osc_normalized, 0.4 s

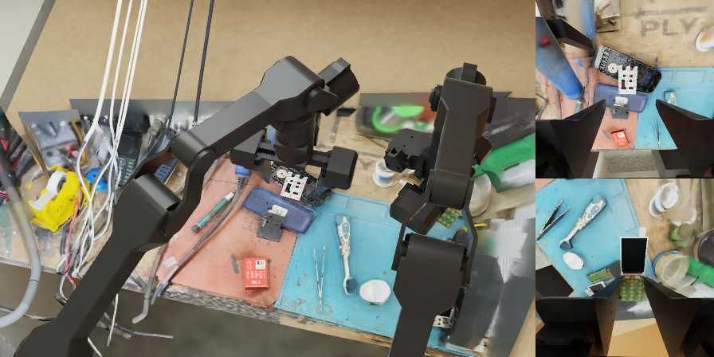R 364 -269 102, -1 0 -100, 88 -47 0, 31. L 387 -50 70, 1 0 -100, -9 -100 0, 72. Camera -366 -146 1219, 55 10 -83, 18 -98 0

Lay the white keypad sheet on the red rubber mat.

[0.000, 0.000, 0.000, 0.000, 0.000, 0.000, 0.42, -0.003, 0.018, -0.121, 0.006, -0.006, -0.018, 0.09]
